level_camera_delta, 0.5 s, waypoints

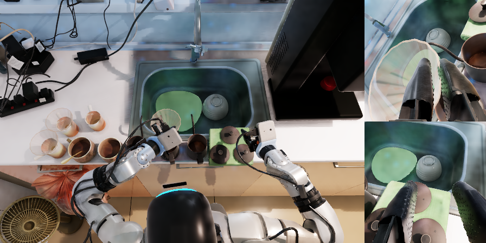R 207 703 308, -23 48 85, 97 1 25, 39. L -45 681 300, 53 48 70, 50 49 -71, 8. Camera 862, -3 90 44, 100 3 0

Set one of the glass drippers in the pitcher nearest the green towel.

R500500500500500500501 L517502492499508500492
